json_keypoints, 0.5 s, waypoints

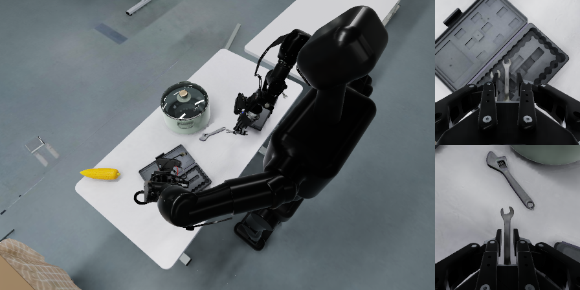R 346 -66 67, 34 22 -91, 54 -84 0, 20. L 361 319 87, 23 -34 -91, -84 -54 -1, 32. Camera -53 507 1113, 34 -37 -86, -75 -66 -1
{"right": {"points": [305.5, -92.3, 176.3, 335.5, -48.8, 66.7, 357.3, -82.4, 66.6]}, "left": {"points": [333.7, 359.7, 196.5, 339.2, 304.4, 87.0, 383.1, 332.7, 87.4]}}

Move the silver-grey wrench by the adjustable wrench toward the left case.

{"right": {"points": [267.9, -21.2, 175.4, 277.5, 27.4, 65.6, 295.8, 19.5, 65.6]}, "left": {"points": [333.2, 360.0, 196.3, 338.2, 304.4, 86.7, 383.3, 333.4, 87.1]}}
